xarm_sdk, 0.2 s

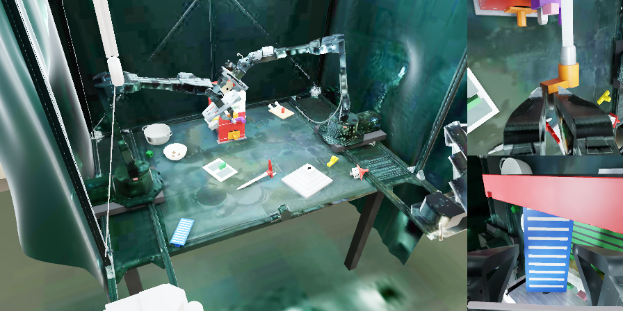R 254 16 207, 3 71 -71, -1 -71 -71, 54. L 61 52 208, 23 -51 -83, -2 -85 52, 7. Camera -1021 484 936, 73 -30 -62, -38 -93 0
right.set_servo_cartesian([254.4, 16.2, 207.5, -135.0, -0.7, -1.8])
right.set_gripper_position(838)
left.set_servo_cartesian([61.2, 51.6, 207.7, 148.0, -11.7, 5.9])
left.set_gripper_position(101)

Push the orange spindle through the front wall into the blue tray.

right.set_servo_cartesian([254.4, 16.1, 207.3, -135.0, -0.7, -1.8])
right.set_gripper_position(850)
left.set_servo_cartesian([69.1, 52.5, 206.5, 147.7, -12.1, 5.5])
left.set_gripper_position(0)
